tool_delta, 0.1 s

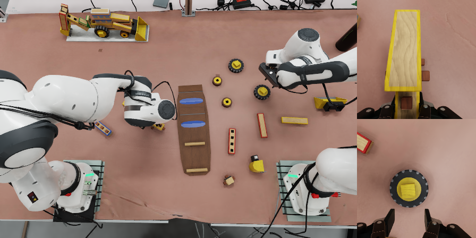R 439 973 512, 0 100 0, -55 0 84, 50. L -194 1010 344, -39 89 23, 52 0 86, 32. Camera 1057, -2 95 31, 100 3 0

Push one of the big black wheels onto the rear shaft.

R518492491500500501499 L500500500500500500468
